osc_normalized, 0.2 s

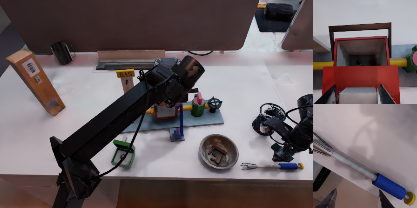R 303 -362 77, -5 11 -99, 56 -82 -12, 41. L 445 8 218, 66 10 -74, 13 -99 -2, 36. Camera 0 1 707, 63 7 -77, 6 -100 -4

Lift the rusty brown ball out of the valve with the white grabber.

[-0.002, -0.064, 0.012, 0.035, 0.074, -0.469, -0.01, 0.000, 0.001, -0.005, -0.002, 0.003, 0.003, 0.45]
